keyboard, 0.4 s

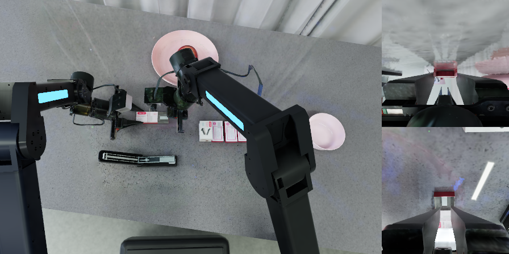R -22 667 278, -38 92 -2, 1 -1 -100, 14. L -119 702 278, 87 49 1, -2 0 100, 36. Camera 715, 6 94 33, 100 -6 0

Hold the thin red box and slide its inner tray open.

R> d1 f1 w2 l1 x1 L> x4
